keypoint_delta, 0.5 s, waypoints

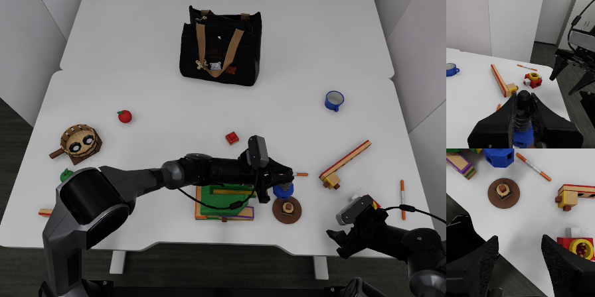R 285 744 163, -31 87 39, 77 -1 63, 59. L 155 689 272, 96 29 5, 9 -12 -99, 16. Camera 848, 0 90 45, 100 0 0

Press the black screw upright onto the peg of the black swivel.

R500500500504500503497500497 L518501479496495481506487449
